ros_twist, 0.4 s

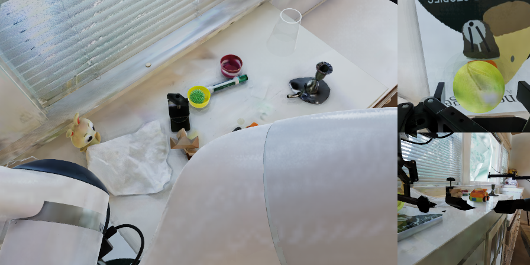R 571 276 52, 0 0 -100, 29 96 0, 87. Camera 323 208 666, 25 -38 -89, -84 -55 0

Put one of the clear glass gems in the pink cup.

twist: {linear: {x: -0.074, y: -0.138, z: 0.125}, angular: {x: -0.01, y: -0.07, z: 0.46}}
gripper: {position: 0.047}
